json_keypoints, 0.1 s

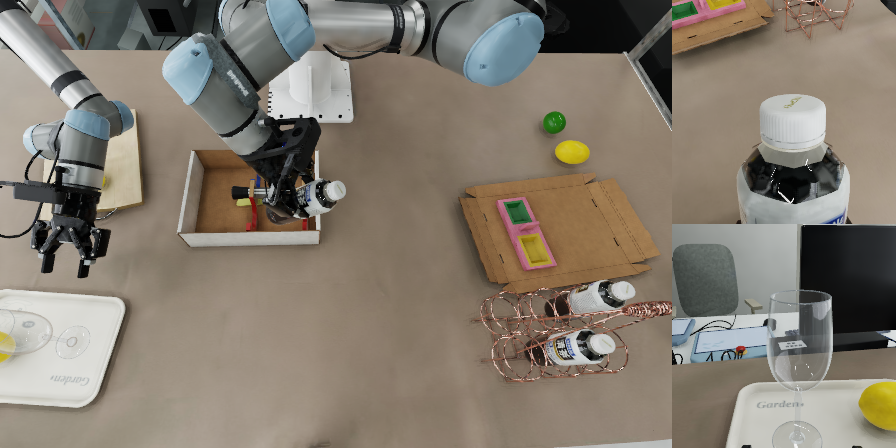R 621 -506 123, 90 -17 -40, -19 -98 0, 70. L 529 -12 229, 17 47 -87, 94 -34 1, 63. Camera 855 -9 799, -43 7 -90, 6 100 5
{"right": {"points": [512.8, -485.2, 171.4, 629.2, -461.6, 123.0, 611.9, -550.4, 122.8]}, "left": {"points": [508.6, -68.0, 332.8, 568.6, -25.9, 229.1, 490.1, 2.1, 228.5]}}

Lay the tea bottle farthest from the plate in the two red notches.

{"right": {"points": [512.8, -485.5, 172.0, 629.3, -463.3, 123.2, 611.4, -551.9, 123.7]}, "left": {"points": [477.5, -148.3, 326.7, 503.7, -107.9, 214.6, 460.4, -103.8, 214.4]}}
